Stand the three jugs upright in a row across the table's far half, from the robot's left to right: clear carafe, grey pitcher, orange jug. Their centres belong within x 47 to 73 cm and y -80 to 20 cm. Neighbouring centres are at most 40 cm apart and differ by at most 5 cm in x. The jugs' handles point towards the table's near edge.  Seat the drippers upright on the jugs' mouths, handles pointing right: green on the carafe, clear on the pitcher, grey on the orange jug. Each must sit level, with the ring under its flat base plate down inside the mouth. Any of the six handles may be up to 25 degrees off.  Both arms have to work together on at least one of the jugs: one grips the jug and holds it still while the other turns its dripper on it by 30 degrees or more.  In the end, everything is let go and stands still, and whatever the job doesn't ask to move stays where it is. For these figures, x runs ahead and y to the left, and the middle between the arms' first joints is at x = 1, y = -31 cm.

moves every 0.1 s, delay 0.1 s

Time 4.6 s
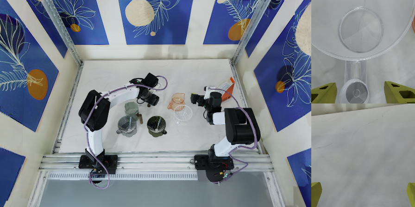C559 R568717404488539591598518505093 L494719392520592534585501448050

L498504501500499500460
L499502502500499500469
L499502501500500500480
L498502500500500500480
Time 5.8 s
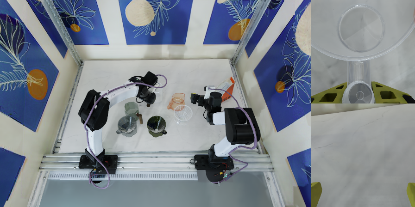C559 R568717404488539591598518505093 L491717392518593531586501449020

L435467543504490499490
L431468542505490499490
L431468539505491499490
L429470534504492499490
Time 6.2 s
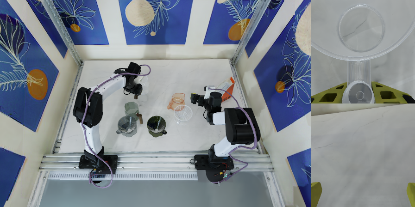C559 R568717404488539591598518505093 L469715406512593533593501464020

L427472530504492499490
L425476522504492499490
L423481516503492499490
L423483509503492500490
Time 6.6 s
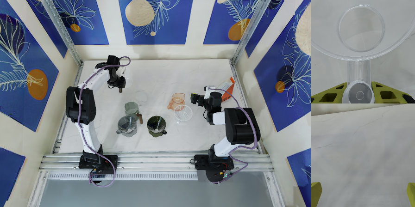C559 R568717404488539591598518505093 L444711416508593537598501478020

L422484505503492500490
L424488501504492500490
L426491499504492500490
L442500499504494500490
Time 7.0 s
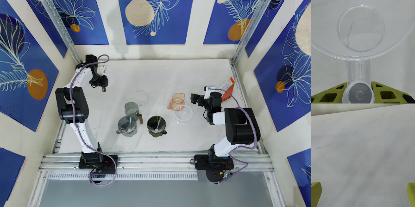C559 R568717404488539591598518505093 L416711418502593538600501493020

L458509500504496500490
L480514503504499500490
L492513505504501500490
L498506509505503500490
